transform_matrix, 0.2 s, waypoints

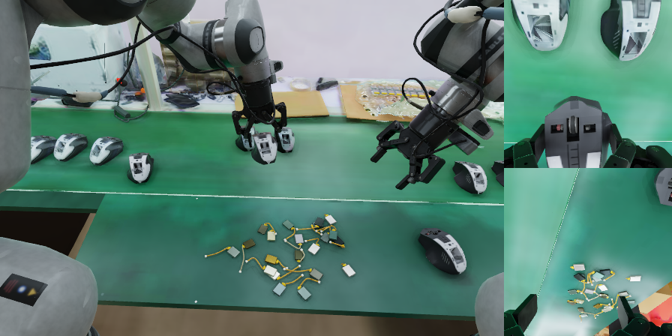R 405 -255 138, -19 51 -84, -93 -38 -2, 89. L 561 21 99, -22 -17 -96, 13 -98 15, 71. Camera -128 25 647, 73 3 -68, 4 -100 0
right matrix: 0.328 -0.925 -0.189 0.405 -0.771 -0.378 0.512 -0.255 -0.546 -0.022 -0.838 0.138; gripper: 0.089
left matrix: 0.967 0.131 -0.220 0.561 0.093 -0.981 -0.173 0.021 -0.238 0.146 -0.960 0.099; gripper: 0.071

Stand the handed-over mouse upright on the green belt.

right matrix: 0.885 -0.407 -0.227 0.359 -0.371 -0.910 0.187 -0.334 -0.283 -0.081 -0.956 0.130
left matrix: 0.956 0.123 -0.266 0.564 0.120 -0.992 -0.029 0.045 -0.268 -0.004 -0.963 0.041; gripper: 0.030
